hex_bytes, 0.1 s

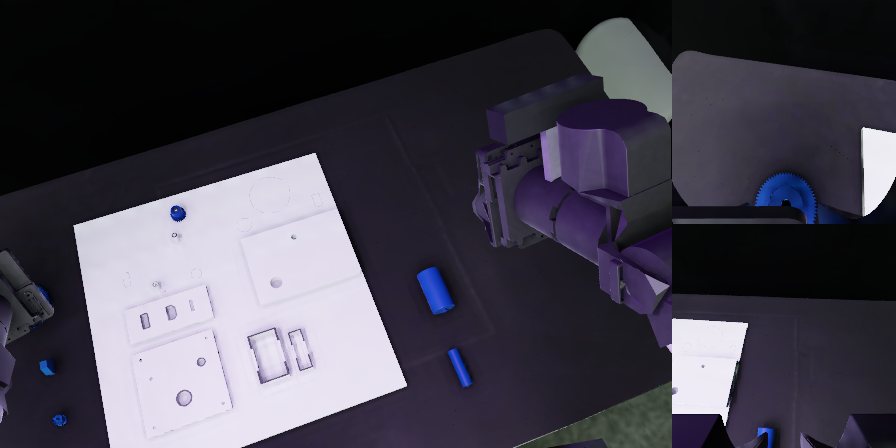R 165 531 270, -31 65 70, 92 0 40, 28. L -436 719 214, -40 64 65, 85 0 52, 59. Camera 761, -1 91 42, 100 1 0

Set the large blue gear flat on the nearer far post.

8008008008008008009F57E2801816800800800346
